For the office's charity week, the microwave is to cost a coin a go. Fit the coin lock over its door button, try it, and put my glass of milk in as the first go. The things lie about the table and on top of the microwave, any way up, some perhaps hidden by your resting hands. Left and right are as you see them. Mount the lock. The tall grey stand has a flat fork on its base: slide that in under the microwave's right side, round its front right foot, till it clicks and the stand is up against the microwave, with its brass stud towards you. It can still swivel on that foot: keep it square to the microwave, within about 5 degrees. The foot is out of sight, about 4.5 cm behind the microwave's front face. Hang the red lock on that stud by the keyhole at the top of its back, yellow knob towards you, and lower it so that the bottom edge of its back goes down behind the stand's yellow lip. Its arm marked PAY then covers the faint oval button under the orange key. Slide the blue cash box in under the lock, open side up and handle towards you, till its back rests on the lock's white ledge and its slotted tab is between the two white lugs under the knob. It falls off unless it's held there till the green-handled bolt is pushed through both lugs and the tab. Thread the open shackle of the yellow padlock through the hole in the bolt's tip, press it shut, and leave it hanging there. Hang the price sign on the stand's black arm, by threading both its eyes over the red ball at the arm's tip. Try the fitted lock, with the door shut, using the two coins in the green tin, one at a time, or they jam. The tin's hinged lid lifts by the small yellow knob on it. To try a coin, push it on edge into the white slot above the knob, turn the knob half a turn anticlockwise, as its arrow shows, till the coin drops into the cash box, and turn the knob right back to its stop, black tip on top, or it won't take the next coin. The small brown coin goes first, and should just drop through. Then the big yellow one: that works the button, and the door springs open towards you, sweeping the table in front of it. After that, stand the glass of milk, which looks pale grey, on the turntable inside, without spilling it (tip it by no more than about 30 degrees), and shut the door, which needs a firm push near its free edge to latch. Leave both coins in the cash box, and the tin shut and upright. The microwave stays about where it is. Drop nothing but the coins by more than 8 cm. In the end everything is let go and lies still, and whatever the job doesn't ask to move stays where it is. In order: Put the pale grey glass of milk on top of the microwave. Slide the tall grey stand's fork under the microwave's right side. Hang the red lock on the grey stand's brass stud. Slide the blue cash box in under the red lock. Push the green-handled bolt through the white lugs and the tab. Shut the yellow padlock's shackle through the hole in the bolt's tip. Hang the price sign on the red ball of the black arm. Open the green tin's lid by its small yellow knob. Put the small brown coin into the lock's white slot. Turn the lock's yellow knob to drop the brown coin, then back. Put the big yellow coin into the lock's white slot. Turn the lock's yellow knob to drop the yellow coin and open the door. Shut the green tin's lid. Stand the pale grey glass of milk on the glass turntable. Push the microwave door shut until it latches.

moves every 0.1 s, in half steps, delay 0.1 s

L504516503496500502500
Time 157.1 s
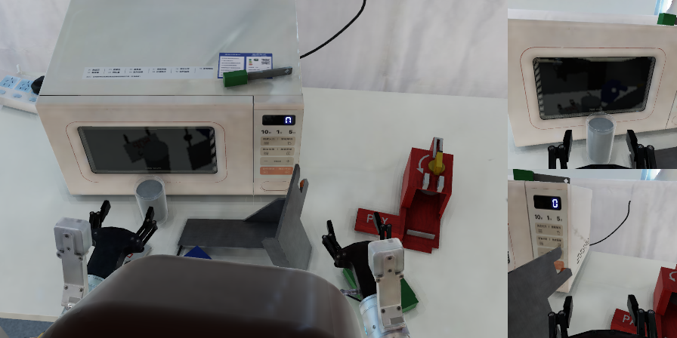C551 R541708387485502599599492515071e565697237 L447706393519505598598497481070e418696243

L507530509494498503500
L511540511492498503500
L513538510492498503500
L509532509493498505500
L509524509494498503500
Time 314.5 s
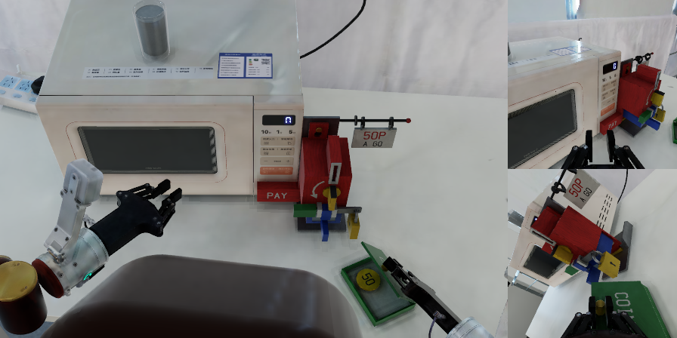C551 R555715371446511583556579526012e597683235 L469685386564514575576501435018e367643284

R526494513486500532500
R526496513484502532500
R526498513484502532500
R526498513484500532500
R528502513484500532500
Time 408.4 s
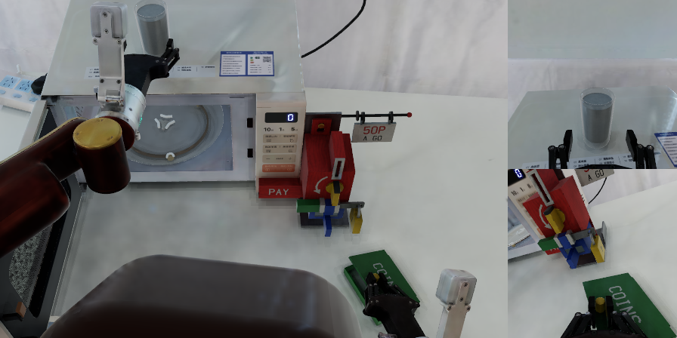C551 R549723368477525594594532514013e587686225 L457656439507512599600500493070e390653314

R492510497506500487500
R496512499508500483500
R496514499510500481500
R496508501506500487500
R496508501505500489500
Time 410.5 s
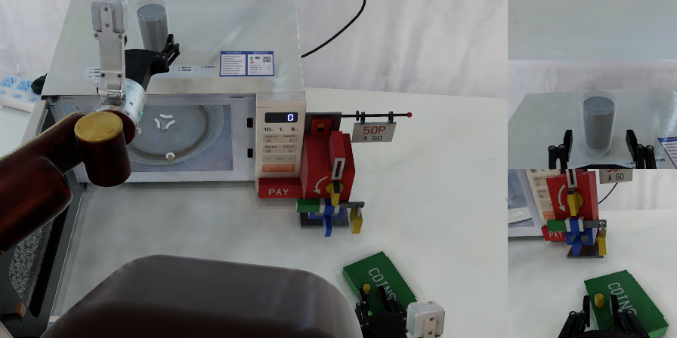C551 R548726362480519596598508519025e587684222 L456656443507512599600500493070e391653316

R506462481503486496500 L503506522
R502468500503486496500 L502506518
R495462509503482496500 L506504519
R502454516505484495500 L506504519
R500466512504488498500 L504502514
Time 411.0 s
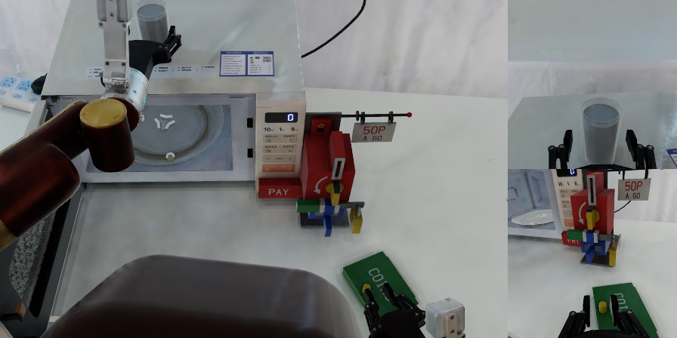C551 R548716359467517593594504533025e596677220 L456657449507512599600500493070e395653319

R501474510501490496500 L503502512
R499478508501490496500 L505502509
R499476508504492498500 L507502507
R501482508504492498500 L505504505
R501484506502494498500 L505502505
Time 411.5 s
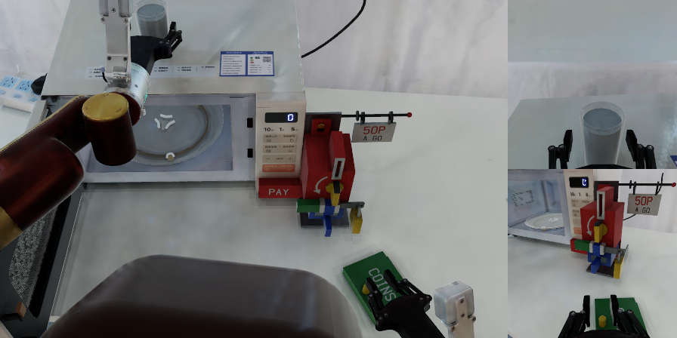C551 R548710361459517590591501541025e601674223 L456657452507512599600500493070e397653320

R503490506 L505502509
R498494502 L507502511
L505504511
L505504505500500500460
L504502501500500500460
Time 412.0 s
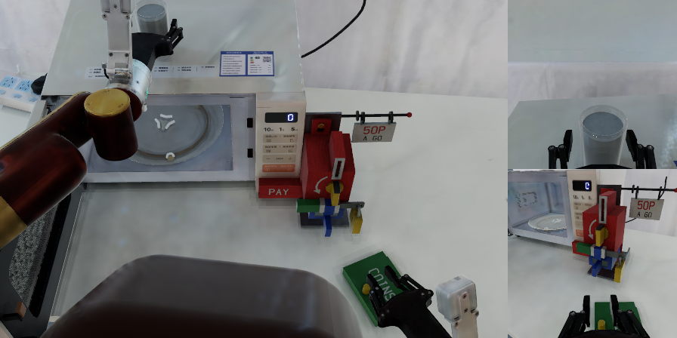C551 R548709361457516589590500543025e602673224 L457658454507512599600500493064e398653321

L504500499500500500460
L502502500500500500460
L502502500500500500460
L502502500500500500460
hold
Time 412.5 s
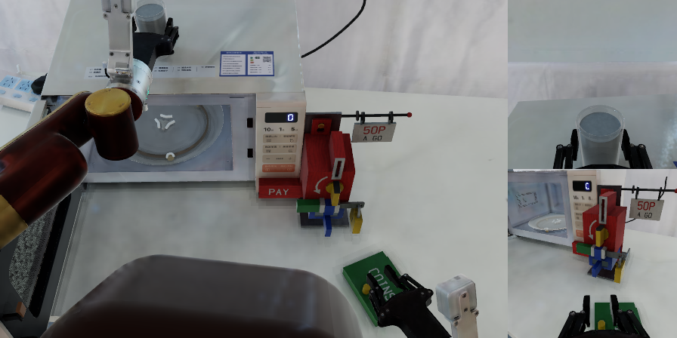C551 R548708362457516589590500543025e602674224 L457657454507512599600500493053e398653321

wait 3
L503476492
L502452486
L503452459
L504464437504498498490
L509488428502498498490
L515496428500498498490
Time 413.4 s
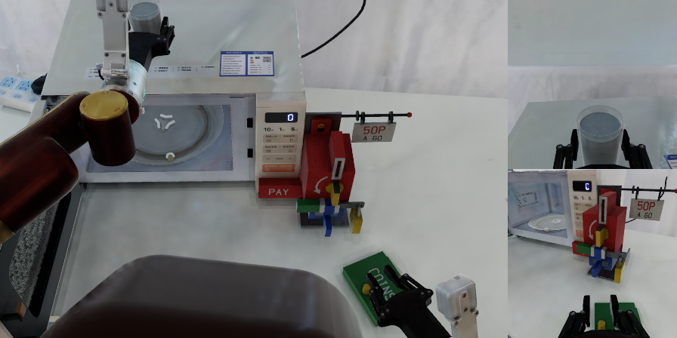C551 R548708362457516589590500543025e602674224 L457652445505512599600501495053e394652319

L509494426
L511494424502500498490e478522471
L509494424502498498490e482524472
L509492424
L509490426502498498490
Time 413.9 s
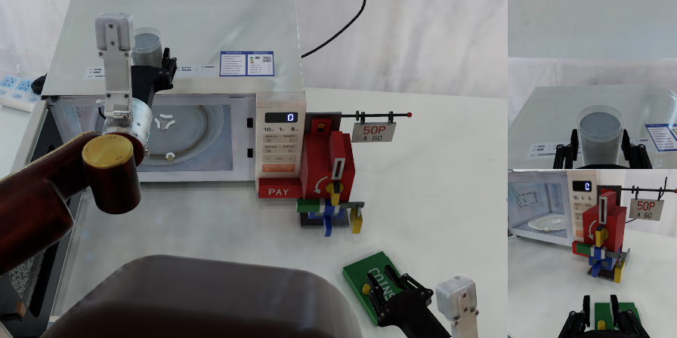C551 R548708362457516589590500543025e602674224 L458653429502513599600501498053e389656313

L507496427502496498490
L511502424
L511506426500498500490
L510524436502494500490e507538479
L513540446502492500490e518552480
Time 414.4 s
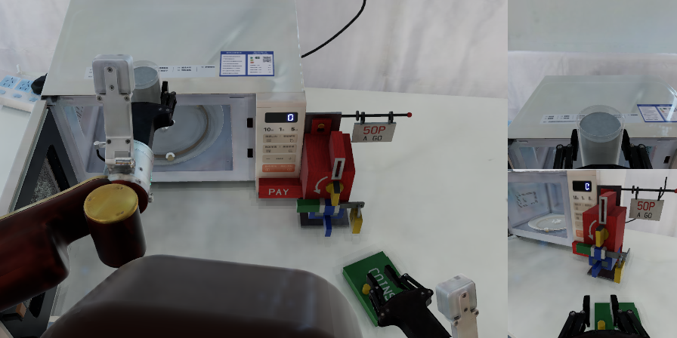C551 R548708362457516589590500543025e602674224 L459654409497512599600501502053e386659307

L514556450498492498490
L512556464500492498490
L513564474500492498490
L510570481500490500490e536564469
L510570481500490500490e541574460
